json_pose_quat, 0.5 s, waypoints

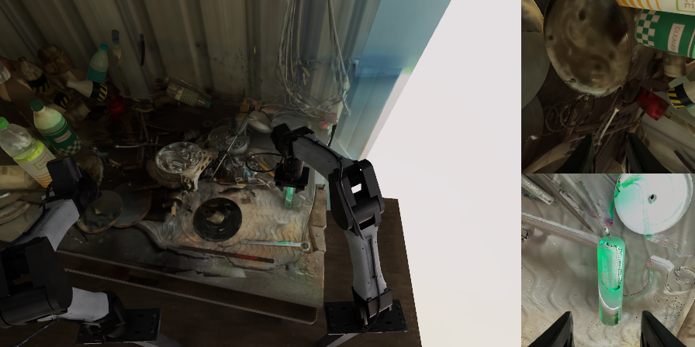R 384 -155 68, 0 2 -100, -22 -98 -2, 44. L 382 469 157, 69 36 -63, 47 44 77, 22. Camera -149 -49 940, 56 -1 -83, -3 -100 -1
{"right": {"position": [0.384, -0.155, 0.068], "rotation": [0.009, -0.994, 0.109, 0.002], "gripper": 0.044}, "left": {"position": [0.382, 0.469, 0.157], "rotation": [0.253, 0.401, 0.808, 0.349], "gripper": 0.022}}

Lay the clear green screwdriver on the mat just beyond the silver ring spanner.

{"right": {"position": [0.385, -0.159, 0.056], "rotation": [-0.002, -0.993, 0.117, 0.006]}, "left": {"position": [0.382, 0.469, 0.156], "rotation": [0.252, 0.399, 0.809, 0.350]}}
